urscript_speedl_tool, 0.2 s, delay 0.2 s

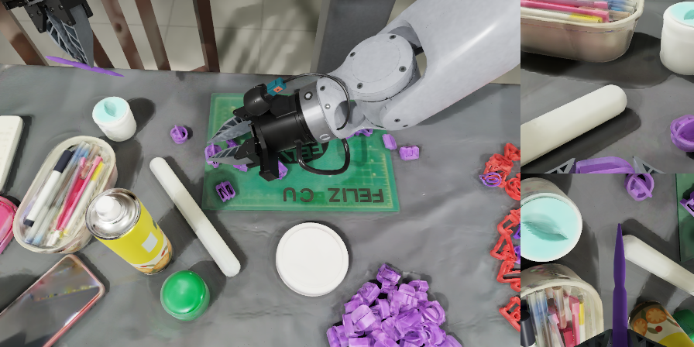R -225 367 351, 27 85 -44, 90 -39 -20, 6. L -63 478 278, -85 52 -6, -6 1 100, 27. Camera 536, 0 89 45, 100 0 0

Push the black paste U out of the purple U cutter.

speedl(in_tool([0.000, 0.000, 0.000, 0.00, 0.00, 0.00]), a=5) # right
rq_move(255) # right
speedl(in_tool([0.024, 0.155, 0.065, 0.29, -0.09, -0.16]), a=5) # left
rq_move(255) # left
